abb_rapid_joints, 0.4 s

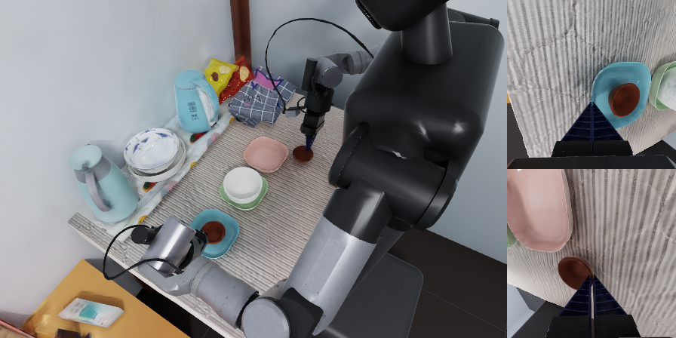R joints -16 -55 34 -112 -65 71 -53, 235 -189 27, 0 34 -94, 0 -94 -34, 5. L joints -10 48 -4 -87 67 76 87, 332 333 30, 17 -34 -93, 1 -94 34, 2. Camera 16 545 894, 31 -51 -80, -86 -52 0
T_ROB_R: MoveAbsJ [-15.9,-55.0,34.2,-111.6,-64.6,70.8,-52.8], vmax, fine, tool0;
T_ROB_R: g_MoveTo 5.5;
T_ROB_L: MoveAbsJ [-10.4,48.3,-4.0,-86.6,67.2,76.1,87.3], vmax, fine, tool0;
T_ROB_L: g_MoveTo 1.9;

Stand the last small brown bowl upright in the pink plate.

T_ROB_R: MoveAbsJ [-16.1,-55.2,34.1,-112.1,-64.4,71.1,-52.3], vmax, fine, tool0;
T_ROB_R: g_MoveTo 0.0;
T_ROB_L: MoveAbsJ [-10.9,48.0,-4.4,-86.2,66.7,75.7,87.1], vmax, fine, tool0;
T_ROB_L: g_MoveTo 25.6;
